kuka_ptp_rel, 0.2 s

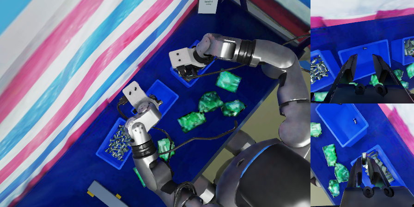R joints -72 -55 61 18 49 49 47, 321 -129 82, 9 45 -89, 83 -53 -18, 12. L joints -67 21 -24 28 -112 68 75, 343 24 84, 31 -24 -92, -15 -97 20, 35. Camera 236 95 890, 10 -10 -99, -72 -70 0

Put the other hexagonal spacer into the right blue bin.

R: PTP_REL {A1 3.45, A2 -2.58, A3 -1.64, A4 2.12, A5 1.16, A6 -2.66, A7 -0.48}
R: GRIP(0.0)
L: PTP_REL {A1 -0.65, A2 -5.26, A3 1.46, A4 2.84, A5 3.55, A6 -4.23, A7 3.19}
L: GRIP(31.4)
